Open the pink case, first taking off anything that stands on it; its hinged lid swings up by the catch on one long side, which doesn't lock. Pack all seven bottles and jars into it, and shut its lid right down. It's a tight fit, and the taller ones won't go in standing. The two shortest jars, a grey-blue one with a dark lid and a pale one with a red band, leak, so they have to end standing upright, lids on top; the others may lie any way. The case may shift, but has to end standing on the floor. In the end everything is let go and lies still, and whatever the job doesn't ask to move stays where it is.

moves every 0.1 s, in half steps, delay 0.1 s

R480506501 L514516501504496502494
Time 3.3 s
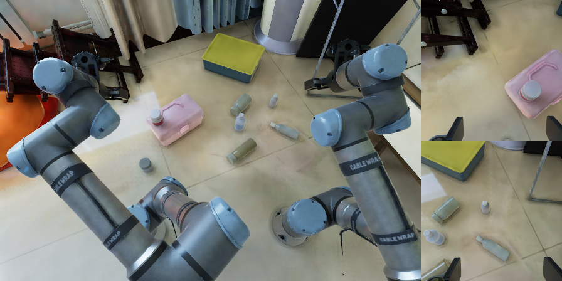C563 R590666386499587550600499504087 L412668378498588548600501503088

R462510502496502500500 L528532503508494502494
R418524506492502502500 L562568507516486505479
R379534511488504501500 L590598510522480507479
R341544513484504501500 L616626513530476509468
R315552516482506501500 L633646514536472510469
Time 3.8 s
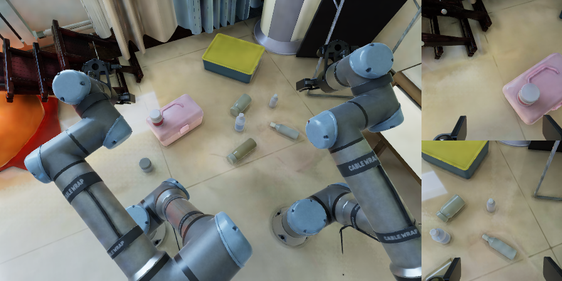C563 R580670387499588547600500503087 L419677379492585553600503509069

R297554517480506503500 L645658515540470510465
R289558516480508503500 L653664515544468510467
R285558516480508503500 L658666513546468508463
R283560516480508501500 L660668511546470508466
R281560516480508501495 L654662507546472506467
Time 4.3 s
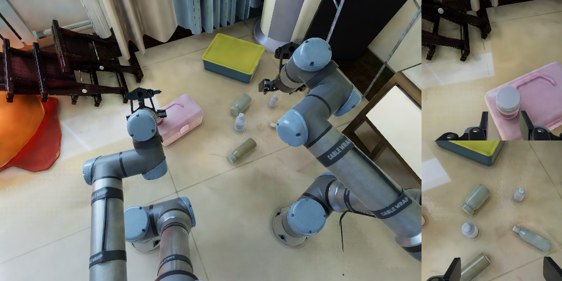C563 R549678390499593537600501500087 L441702383478572566596506526034

R281560514480506501495 L646658505546474506470
R279560514480506501495 L616644499542476506480
R279560514480506501490 L586632496538480504484
R279560516480508501500 L554608492530484503494
R279560516478508501500 L532588493524488503500
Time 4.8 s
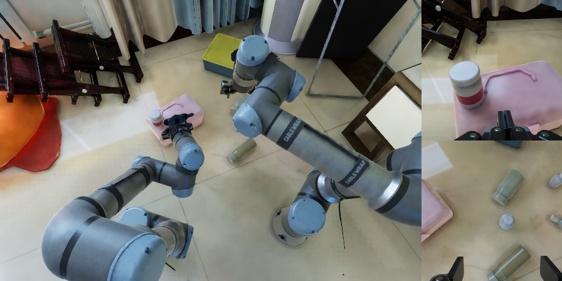C563 R517687393500596527600502496082 L459724384466555576592502539001

R279562516478508501500 L516558493516492501500
R279562516478508501500 L508536494510494500500
R279562516478508501500 L504520496
R281562516480508501500 L502510498
R281562516480508501500 L502504500
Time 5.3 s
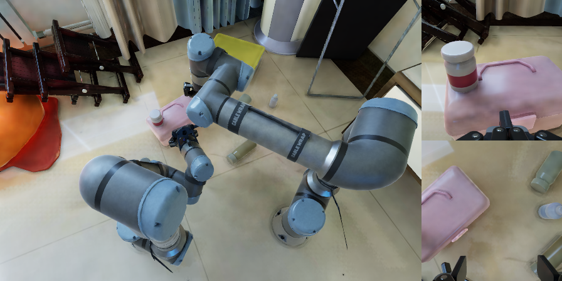C563 R484696395500599516600501492077 L461731384463550578590500543001

R281564516480508501500
R289562516480508501500
R297558515480506501500
R321552514482506499500
R343546511484504499500
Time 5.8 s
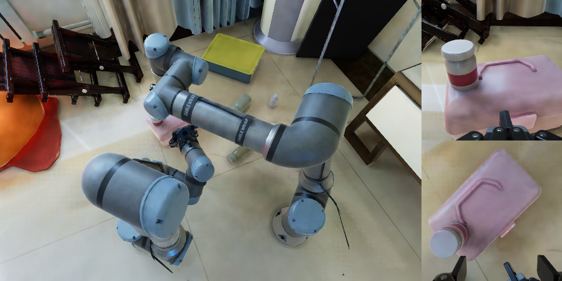C563 R452705398500600506599501488077 L461731384463550578590500543001

R379536509488504499500
R408528506492504500500
R440520503
R462512502
R478508501
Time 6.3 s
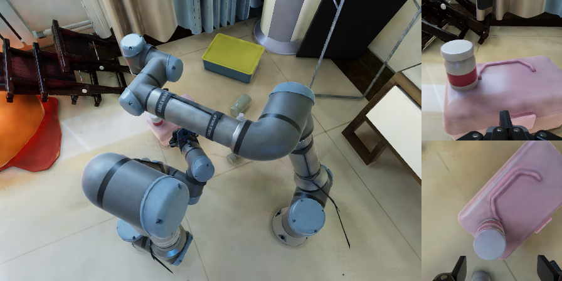C563 R437709399500600501599500486077 L461731384463550579590500543001

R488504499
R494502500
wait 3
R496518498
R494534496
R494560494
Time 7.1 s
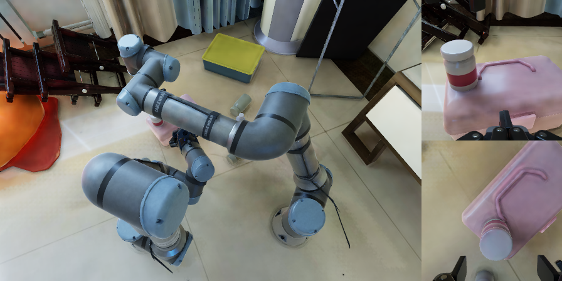C563 R436710399500600500599500485077 L461731384463550579590500543001

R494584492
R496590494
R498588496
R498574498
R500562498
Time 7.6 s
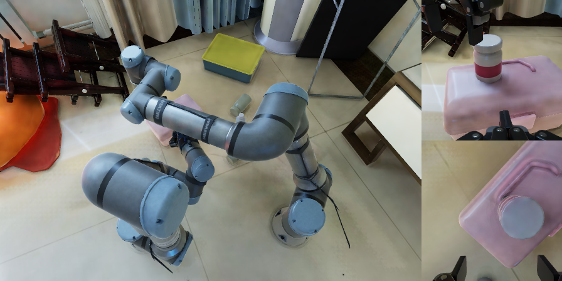C563 R435722398500600500599500485077 L461731384463550579590500543001

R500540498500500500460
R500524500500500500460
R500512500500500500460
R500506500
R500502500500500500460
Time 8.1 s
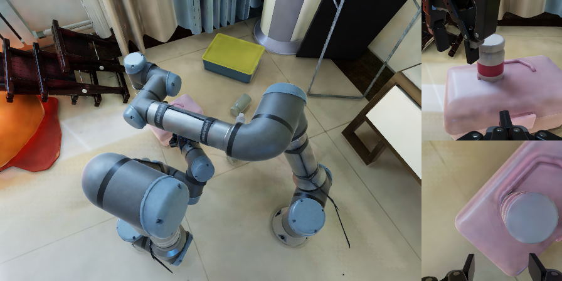C563 R435726398500600500599500485046 L461731384463550578590500543001

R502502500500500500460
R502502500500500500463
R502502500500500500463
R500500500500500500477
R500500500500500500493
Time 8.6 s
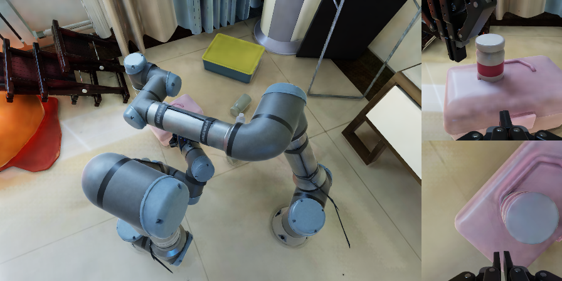C563 R435727398500600500599500485001 L461731384463550579590500543001

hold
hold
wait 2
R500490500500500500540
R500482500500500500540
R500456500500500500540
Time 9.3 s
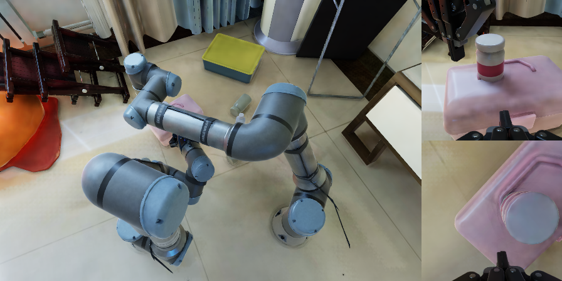C563 R435727398500600500599500485001 L461731384463550579590500543001

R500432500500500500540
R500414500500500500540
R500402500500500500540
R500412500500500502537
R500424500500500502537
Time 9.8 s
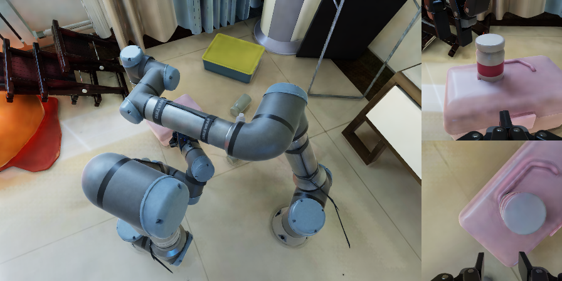C563 R435717398501600500599499485055 L461731384463550579590500543001

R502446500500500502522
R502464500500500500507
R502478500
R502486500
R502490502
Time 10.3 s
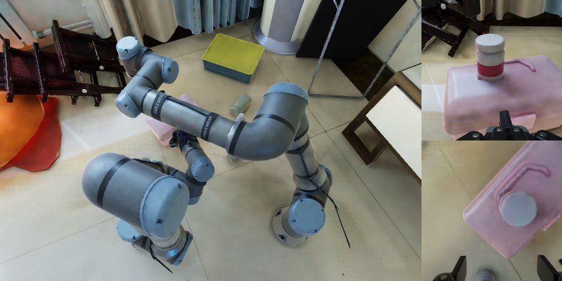C563 R435711398501600500599499485077 L461731384463550579590500543001

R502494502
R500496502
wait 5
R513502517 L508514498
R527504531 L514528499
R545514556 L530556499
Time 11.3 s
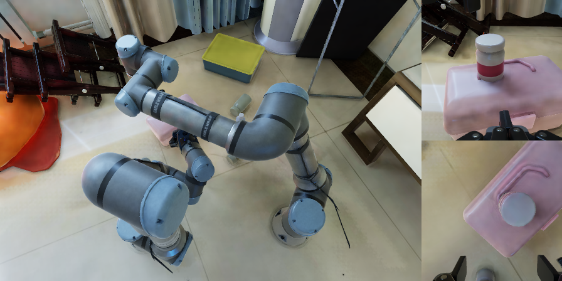C563 R435710399501600500599499485077 L461732384463550578590500543001

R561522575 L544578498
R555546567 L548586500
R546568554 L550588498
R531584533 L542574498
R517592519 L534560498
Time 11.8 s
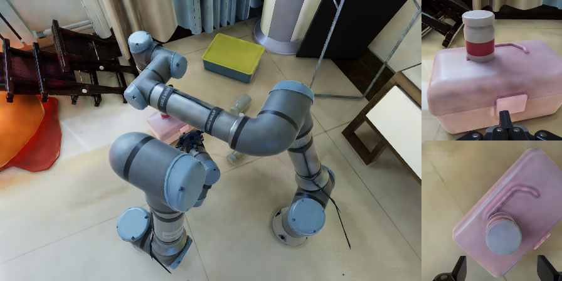C563 R443715408500600500599500485077 L467743384463550578590500543001

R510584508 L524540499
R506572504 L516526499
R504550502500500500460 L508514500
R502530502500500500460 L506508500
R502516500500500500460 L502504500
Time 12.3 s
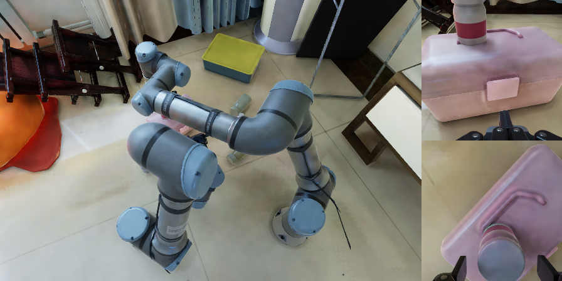C563 R444726409500600500599500485077 L470748384463550578590500543001

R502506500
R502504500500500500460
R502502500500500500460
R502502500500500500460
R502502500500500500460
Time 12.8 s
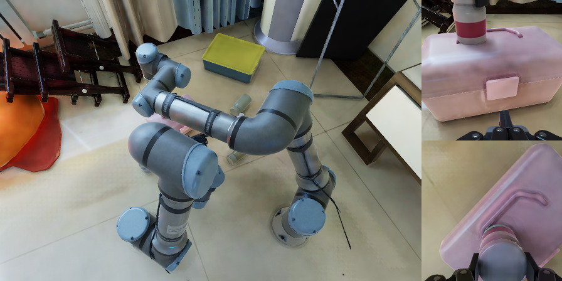C563 R444726409500600500599500485051 L470748384463550579590500543001

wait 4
R502484500
R502466500
R532452501
R558440505
R610446509
R652456511
